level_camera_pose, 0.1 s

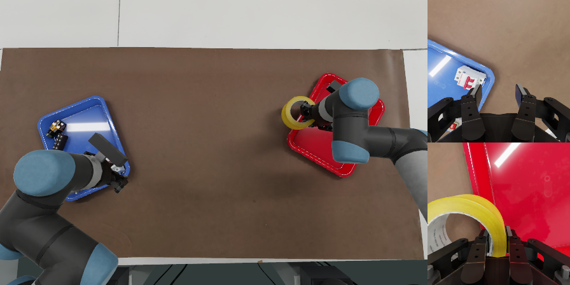R 334 799 179, 0 100 0, 76 0 -65, 19. L -284 670 1, 0 100 0, 76 0 -65, 48. Camera 876, 0 99 13, 100 0 0
R583700295500600500576500435019 L429668250500600500576500435048

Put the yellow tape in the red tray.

R614700290500600500576500435000
